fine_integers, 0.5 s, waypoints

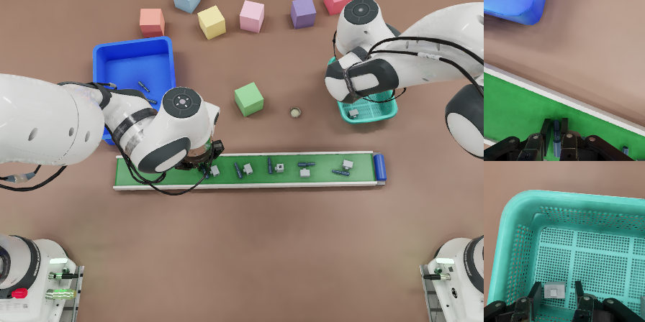R 531 -285 26, 14 -15 -98, -95 -30 -9, 40. L 262 123 42, 0 1 -100, 40 -92 -1, 14. Camera -86 0 1038, 34 2 -94, 0 -100 -2
53080,-28506,2558,24860,-18359,3146,3965,26215,12323,4250,-30689,-6405,8,1364

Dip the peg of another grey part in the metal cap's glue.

53414,-28358,2269,24981,-18455,3116,3937,26111,12295,4320,-30710,-6422,80,2247
